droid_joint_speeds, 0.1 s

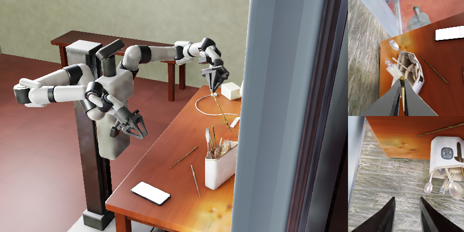R joints -132 111 -109 -138 -73 -43 -27, 333 -259 253, 78 -2 -63, -3 100 -7, 29. L joints -61 53 -25 -116 38 28 -64, 515 15 363, 17 -80 -57, -92 8 -38, 5. Torso joints 480. Base. Camera 1035 -1514 1133, -36 80 -49, 91 41 0

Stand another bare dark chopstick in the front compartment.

[0.00, 0.00, 0.00, 0.00, 0.00, 0.00, 0.00, 0.68, -0.01, -0.32, 0.20, 0.12, 0.68, 0.66, 0.74, 1.00, 0.000, 0.000, 0.000, 0.00]
